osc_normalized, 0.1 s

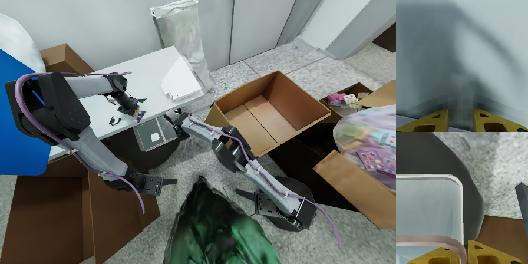R 297 193 -93, 8 25 -96, -82 -53 -21, 2. L 369 478 13, 8 20 -98, 97 -25 3, 13. Camera 57 11 559, 38 11 -92, 14 -99 -6

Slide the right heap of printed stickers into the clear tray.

[0.000, 0.000, 0.000, 0.000, 0.000, 0.000, 1.00, -0.014, -0.028, -0.001, 0.001, -0.004, 0.078, 0.73]
